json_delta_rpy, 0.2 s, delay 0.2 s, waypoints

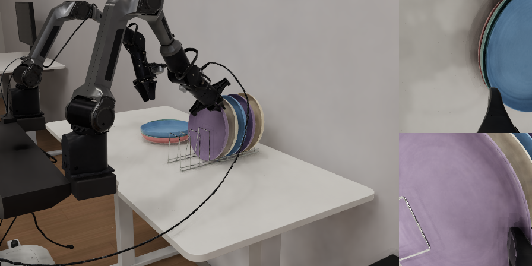R 470 -125 183, 77 29 -58, 64 -38 67, 5. L 437 304 137, 9 -30 -95, 10 -95 31, 40. Camera -292 -1201 498, 51 81 -29, 84 -54 0

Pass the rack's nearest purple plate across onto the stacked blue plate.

{"right": {"position": {"x": 0.0, "y": 0.0, "z": 70.0}, "rotation": {"roll": -0.4, "pitch": -0.1, "yaw": 0.1}, "grip": 0.00}, "left": {"position": {"x": -57.5, "y": -34.5, "z": 90.0}, "rotation": {"roll": -2.7, "pitch": -14.3, "yaw": -4.3}, "grip": 0.34}}
